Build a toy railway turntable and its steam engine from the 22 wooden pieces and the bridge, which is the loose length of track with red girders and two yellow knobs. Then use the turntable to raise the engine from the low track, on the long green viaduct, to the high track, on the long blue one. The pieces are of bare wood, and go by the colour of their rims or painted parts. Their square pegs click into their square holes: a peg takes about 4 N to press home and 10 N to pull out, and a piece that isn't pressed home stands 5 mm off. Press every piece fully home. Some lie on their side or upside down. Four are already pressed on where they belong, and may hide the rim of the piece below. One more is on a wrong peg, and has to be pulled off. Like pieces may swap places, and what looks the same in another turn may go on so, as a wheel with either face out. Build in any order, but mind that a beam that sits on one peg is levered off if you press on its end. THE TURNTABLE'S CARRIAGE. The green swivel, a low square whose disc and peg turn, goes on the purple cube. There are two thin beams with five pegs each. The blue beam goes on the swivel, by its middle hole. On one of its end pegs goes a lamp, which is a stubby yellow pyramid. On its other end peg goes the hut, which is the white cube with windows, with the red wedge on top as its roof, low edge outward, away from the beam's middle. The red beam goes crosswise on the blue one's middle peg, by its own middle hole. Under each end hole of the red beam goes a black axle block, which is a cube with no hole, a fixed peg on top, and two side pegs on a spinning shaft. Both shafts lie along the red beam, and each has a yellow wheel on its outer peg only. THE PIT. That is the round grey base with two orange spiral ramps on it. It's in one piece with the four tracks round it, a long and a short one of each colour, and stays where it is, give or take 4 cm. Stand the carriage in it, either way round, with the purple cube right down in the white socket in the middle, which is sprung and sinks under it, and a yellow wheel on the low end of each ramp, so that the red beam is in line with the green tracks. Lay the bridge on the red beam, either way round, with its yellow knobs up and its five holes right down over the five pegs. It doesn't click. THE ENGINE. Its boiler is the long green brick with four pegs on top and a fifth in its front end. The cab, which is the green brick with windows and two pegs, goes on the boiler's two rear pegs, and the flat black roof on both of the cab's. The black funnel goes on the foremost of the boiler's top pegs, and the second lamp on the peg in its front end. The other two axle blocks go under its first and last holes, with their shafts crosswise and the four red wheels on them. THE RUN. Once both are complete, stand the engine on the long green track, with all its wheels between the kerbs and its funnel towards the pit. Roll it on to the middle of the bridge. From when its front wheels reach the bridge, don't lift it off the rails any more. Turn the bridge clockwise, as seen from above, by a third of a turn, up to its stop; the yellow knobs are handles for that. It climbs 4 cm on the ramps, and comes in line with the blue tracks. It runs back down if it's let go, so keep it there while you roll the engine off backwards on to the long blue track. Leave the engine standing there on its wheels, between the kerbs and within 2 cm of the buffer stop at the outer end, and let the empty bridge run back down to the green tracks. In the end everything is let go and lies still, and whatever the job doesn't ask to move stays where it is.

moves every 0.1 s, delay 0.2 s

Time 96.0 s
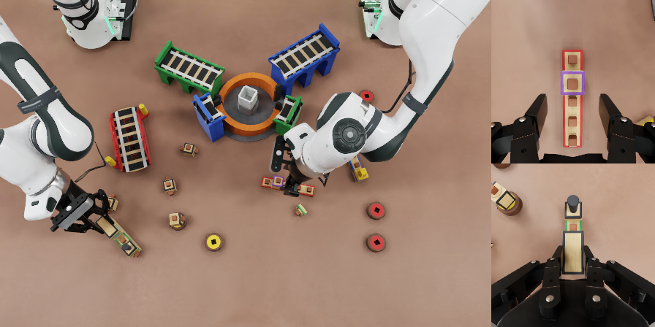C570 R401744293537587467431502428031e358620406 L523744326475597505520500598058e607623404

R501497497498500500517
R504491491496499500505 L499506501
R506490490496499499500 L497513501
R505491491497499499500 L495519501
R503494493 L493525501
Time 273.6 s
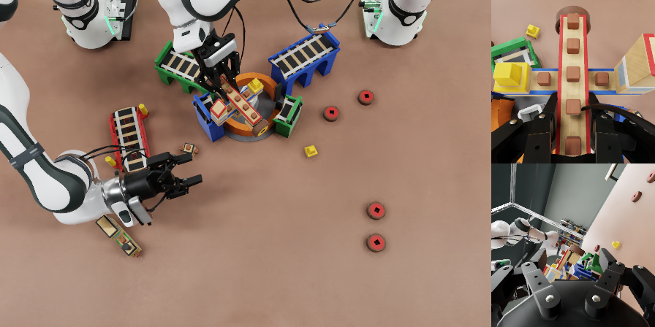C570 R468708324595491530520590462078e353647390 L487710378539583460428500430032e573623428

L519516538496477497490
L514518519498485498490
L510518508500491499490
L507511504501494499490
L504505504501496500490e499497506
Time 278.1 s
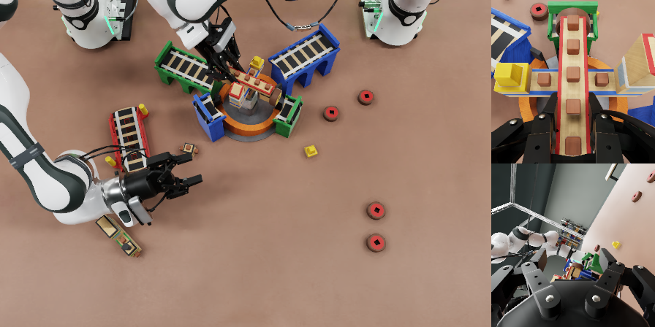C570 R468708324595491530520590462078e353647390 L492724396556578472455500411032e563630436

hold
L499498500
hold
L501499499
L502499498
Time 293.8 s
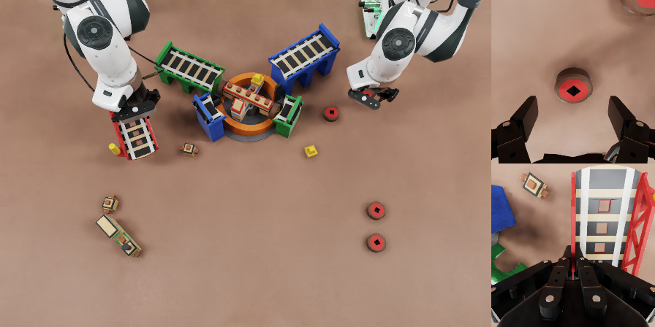C570 R426727372499600499409499459006e373594454 L593750399514597522417499555076e618593449

R582451534501481499494
R586457533502481499494
R590466533503481499494
R593474532503481499494
R596487530503481499494
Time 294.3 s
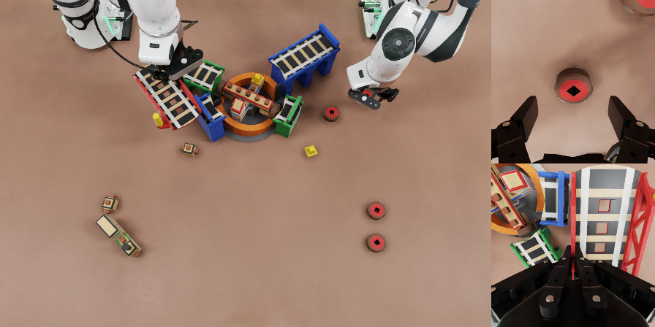C570 R454706386499600497422498438006e375593464 L593750399514597522417499555076e618593449

R598499527503481500494
R594516524503481501494
R591528522503482501494
R573539514504485501494
R557545508504488501494
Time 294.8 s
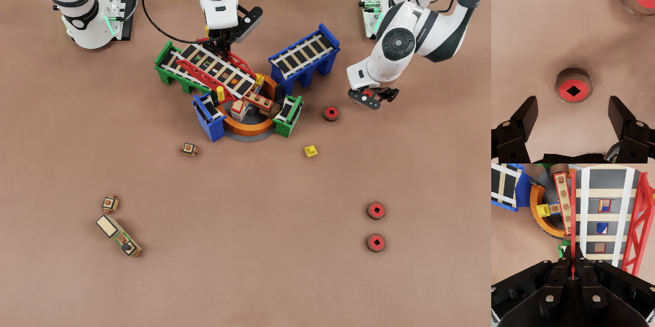C570 R486700401501600496441498419006e382595454 L593750399514597522417499555076e618593449

R537541500503493500494
R524535494501496500494
R516526491
R512519491
R511512493
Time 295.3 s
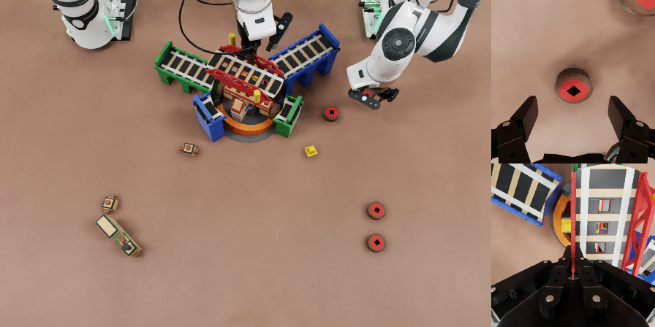C570 R500713406500600501454501411006e393603439 L593750399514597522417499555076e618593449

R510508494
R510506494
R510506494
R510506493
R510506493
R509506495
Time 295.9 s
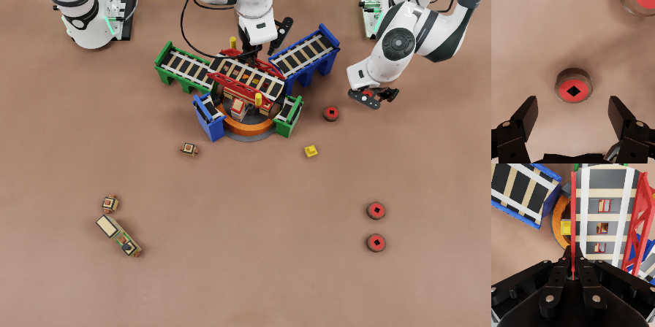C570 R501716406500600501454501411006e394604437 L593750399514597522417499555076e618593449

R507505497
R505503498
R502501499
hold
R498498500
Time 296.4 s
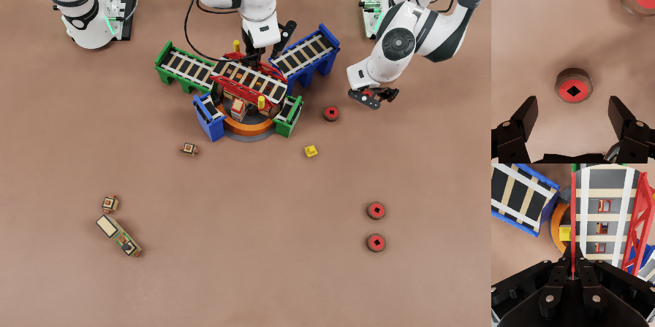C570 R503718404500600500454500411006e396606435 L593750399514597522417499555076e618593449

R498498501
R498498501
R497498501
R497498501
R497498500
R497498500
R497498500
R497501500
R497504501
R497509501
R497514501
R497520501
R499524500
R501526500
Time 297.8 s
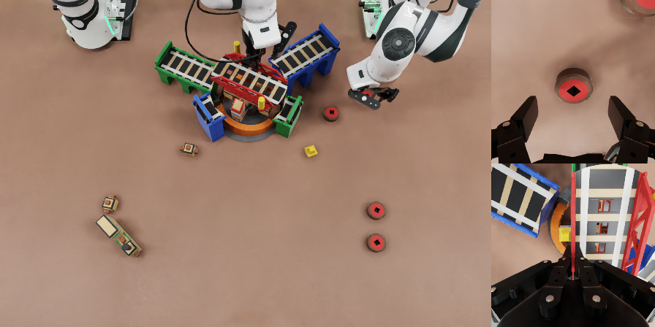C570 R503719404500600499453499411006e396606435 L593750399514597522417499555076e618593449

R502528500
R503527500
R503526500
R503523499
R502520499
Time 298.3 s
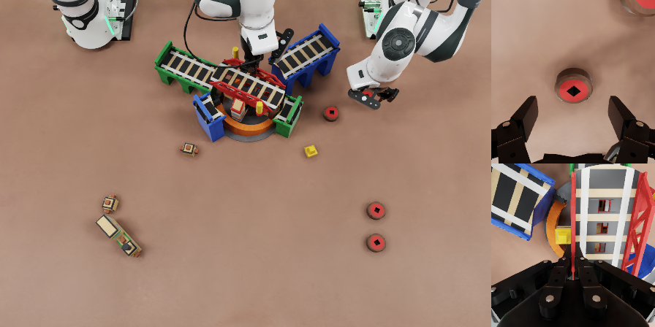C570 R502725404500600499454499411006e397608433 L593750399514597522417499555076e618593449

R502515499
R502512500
R503510501
R503509501
R503509501
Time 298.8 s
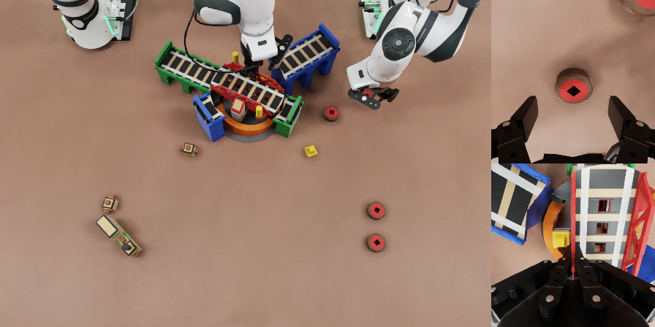C570 R502729403500600499453499411006e398609432 L593750399514597522417499555076e618593449

R503510501
R502509501
R501507501
R501504500
hold
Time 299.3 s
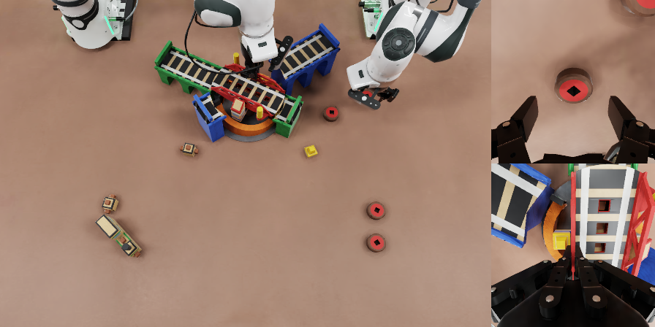C570 R503731403500600499454500411006e399610431 L593750399514597522417499555076e618593449

hold
hold
R500498500
hold
R500499500
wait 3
R500500499
hold
R500501499
R500503500
R500503500
R500504500
R500504500
R500505500
R500506500
R500506501
R500507501
R500507501
R500507501
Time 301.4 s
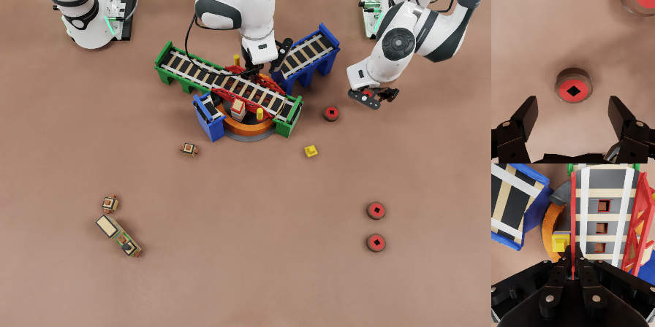C570 R503732403500600499453499411006e399611430 L593750399514597522417499555076e618593449

R500507501
R500506501
R500505502
R500504501
hold
hold
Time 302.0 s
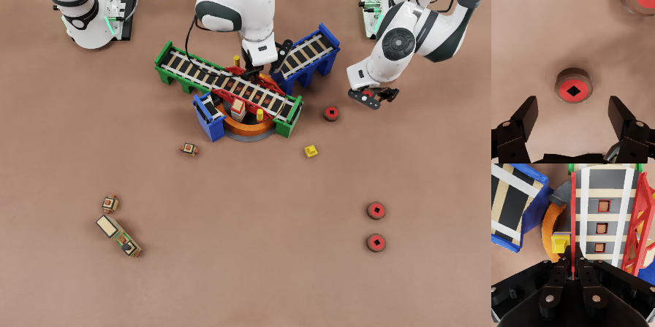C570 R503734403500600499453500411006e400611430 L593750399514597522417499555076e618593449

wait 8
R500500500
hold
hold
hold
R500501500
hold
hold
R500502500
R500502500
R500503500
R500503500
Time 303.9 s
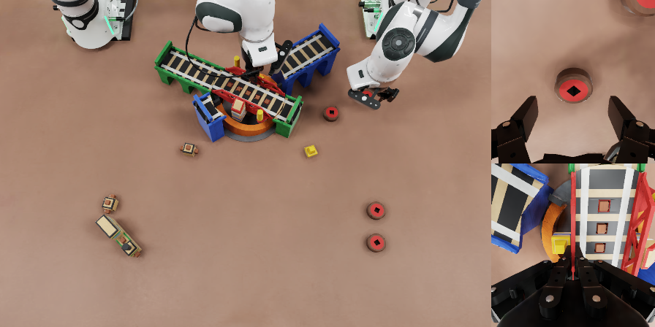C570 R503734403500600499453500411006e400612430 L593750399514597522417499555076e618593449

R500504500
R500504500
R500504500
R500503500
R500503500
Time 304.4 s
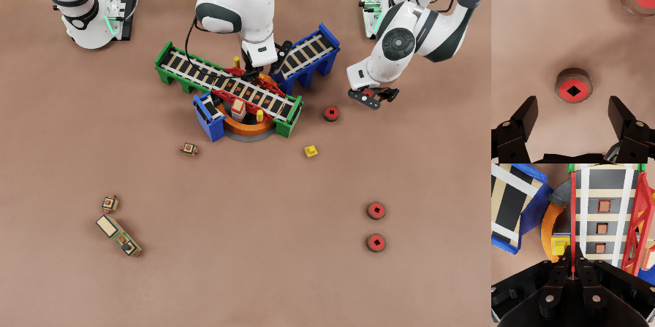C570 R503735403501600499454500411006e400612430 L593750399514597522417499555076e618593449

hold
hold
hold
hold
R500500501500500500514
R500500501500500500513
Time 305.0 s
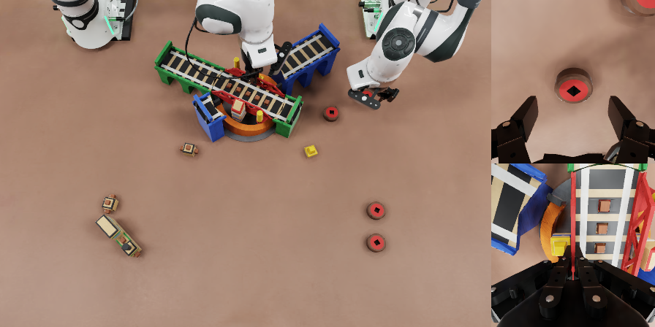C570 R503736403500600499454500411006e400612429 L593750399514597522417499555076e618593449

R500500501500500500513
R500500501
R500489501
R500479501
R500464500500501500500
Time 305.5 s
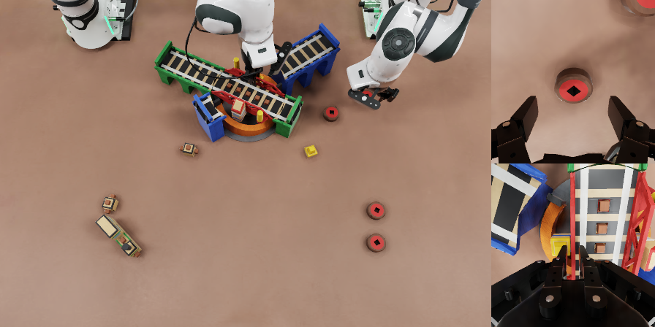C570 R503736403500600499453500412019e400612430 L593750399514597522417499555076e618593449

R497451500500502501500
R481441491501509501536
R467437484502516501536
R446442468502521501534
R431450457502524501521
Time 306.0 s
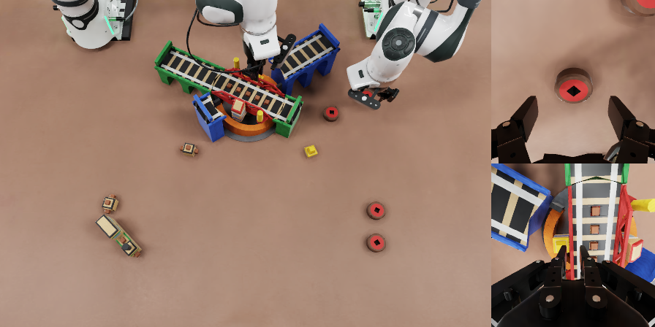C570 R503723400501600497448498414035e396608433 L593750399514597522417499555076e618593449

R419464451503525501508
R413474448503525500500
R412484448503524500500
R413489449503523500500
R416494450503522499500
